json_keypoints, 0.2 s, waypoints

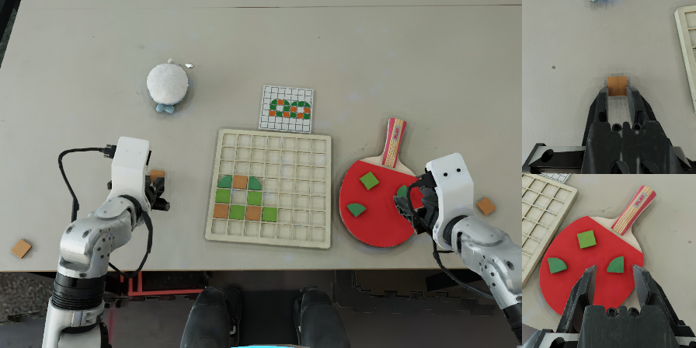R 296 -260 53, 69 21 -69, 29 -96 0, 45. L 347 193 24, 68 -11 -72, -15 -99 1, 23. Camera 89 3 678, 38 -1 -93, -2 -100 0
{"right": {"points": [213.7, -285.4, 135.9, 286.7, -228.8, 52.7, 306.0, -291.3, 52.7]}, "left": {"points": [265.2, 206.2, 110.5, 343.7, 171.6, 23.9, 350.4, 214.5, 23.6]}}

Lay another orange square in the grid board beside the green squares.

{"right": {"points": [214.5, -285.9, 136.8, 286.3, -228.1, 53.2, 306.4, -290.8, 53.1]}, "left": {"points": [268.3, 188.1, 127.8, 330.8, 136.3, 38.0, 345.0, 164.7, 37.1]}}
